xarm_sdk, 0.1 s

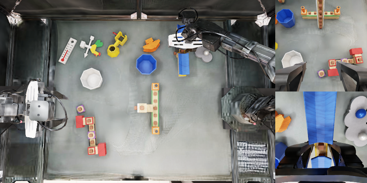R 254 -189 62, 0 0 -100, 1 -100 0, 31. L -6 236 270, 0 -58 -81, -100 0 0, 55. Camera -8 10 864, 10 -1 -100, 1 -100 1
right.set_servo_cartesian([254.2, -188.8, 62.4, -179.8, 0.2, 0.4])
right.set_gripper_position(436)
left.set_servo_cartesian([-5.7, 236.3, 269.9, -179.8, -35.4, -90.0])
left.set_gripper_position(772)

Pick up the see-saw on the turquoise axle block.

right.set_servo_cartesian([252.6, -187.4, 62.3, -179.9, 0.0, 0.8])
right.set_gripper_position(240)
left.set_servo_cartesian([-5.9, 236.4, 269.8, -179.8, -35.4, -90.0])
left.set_gripper_position(769)
